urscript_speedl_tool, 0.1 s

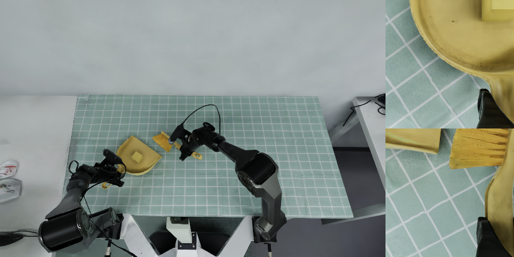R -44 962 396, -32 94 12, 49 5 87, 22. L -324 976 291, 23 92 31, 81 -1 -58, 27. Camera 1031, -1 89 46, 100 1 0

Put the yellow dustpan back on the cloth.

speedl(in_tool([-0.233, 0.117, -0.106, -0.24, 0.11, 0.56]), a=5) # right
rq_move(255) # right
speedl(in_tool([0.202, 0.009, 0.049, 0.05, 0.11, -0.21]), a=5) # left
rq_move(222) # left
